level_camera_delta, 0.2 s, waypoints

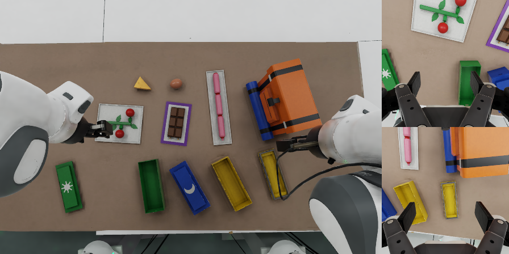R 284 577 32, -2 100 6, 99 1 16, 87. L -282 596 45, 0 99 -10, 99 2 17, 72. Camera 870, -1 99 12, 100 1 0

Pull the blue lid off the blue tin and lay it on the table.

R473516469505498503500 L533515478500493498499
